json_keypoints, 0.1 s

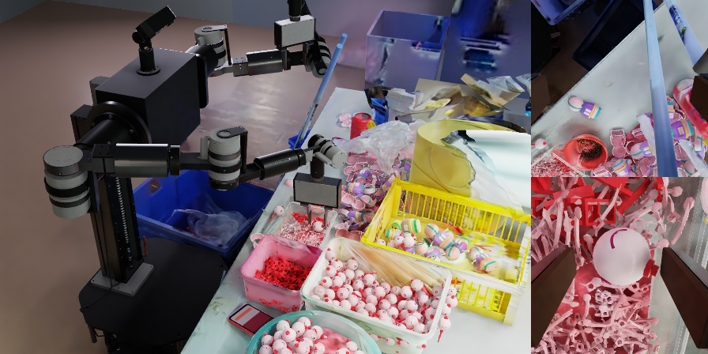R 545 23 54, 5 4 -100, 100 2 5, 45. L 306 495 360, 2 1 -100, 66 75 2, 74. Camera 921 -1469 1271, -29 77 -56, 94 35 0
{"right": {"points": [539.9, 18.8, 173.7, 513.2, 22.8, 52.4, 577.7, 24.2, 55.4]}, "left": {"points": [303.8, 492.8, 479.6, 337.2, 529.7, 360.7, 274.9, 459.4, 358.5]}}

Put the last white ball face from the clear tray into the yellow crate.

{"right": {"points": [540.1, 18.9, 162.4, 513.4, 22.8, 41.1, 577.4, 24.3, 44.0]}}
